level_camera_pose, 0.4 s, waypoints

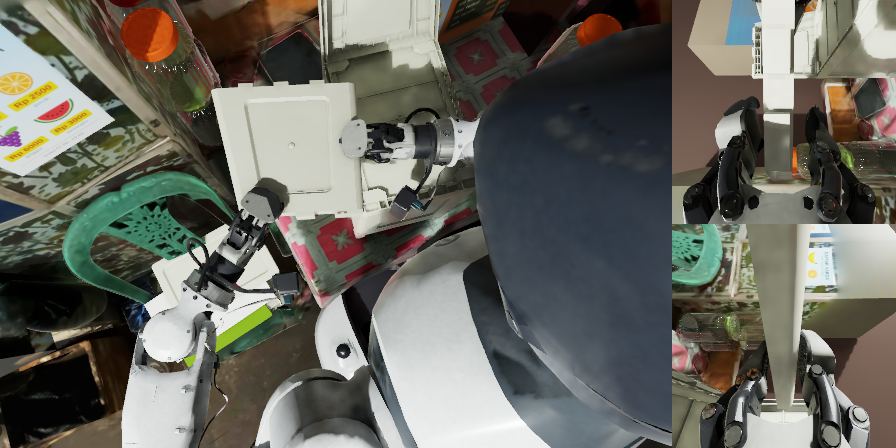R 14 630 255, -100 0 -5, 0 -100 0, 26. L -105 632 158, 55 1 83, 0 100 -1, 45. Camera 1072, 0 98 19, 100 0 0
R504657314400500495500400500026 L474658289555501583500600499045

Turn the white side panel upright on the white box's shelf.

R508655316401500484500400500000 L477655289570501572499600500046
